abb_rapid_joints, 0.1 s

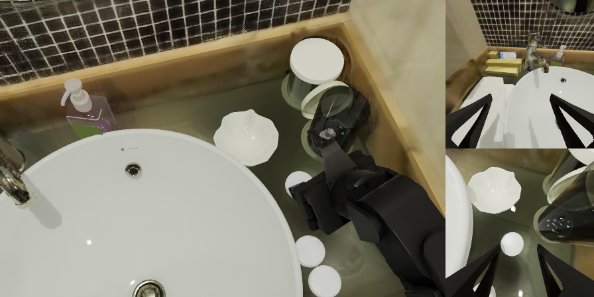R joints -12 11 3 -88 -12 8 62, 491 -226 29, 60 10 -79, 19 -98 2, 65. L joints -1 -6 2 114 6 1 -43, 442 241 160, 93 2 -36, 2 -100 0, 99. Camera 315 -12 622, 42 -16 -89, -36 -93 0
T_ROB_R: MoveAbsJ [-12.4,11.1,3.2,-87.9,-12.1,7.6,62.3], vmax, fine, tool0;
T_ROB_R: g_MoveTo 64.9;
T_ROB_L: MoveAbsJ [-1.3,-6.1,2.1,113.7,6.1,0.9,-43.3], vmax, fine, tool0;
T_ROB_L: g_MoveTo 99.3;

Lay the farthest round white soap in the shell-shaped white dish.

T_ROB_R: MoveAbsJ [-12.4,10.4,3.1,-88.1,-12.8,7.5,62.0], vmax, fine, tool0;
T_ROB_R: g_MoveTo 66.5;
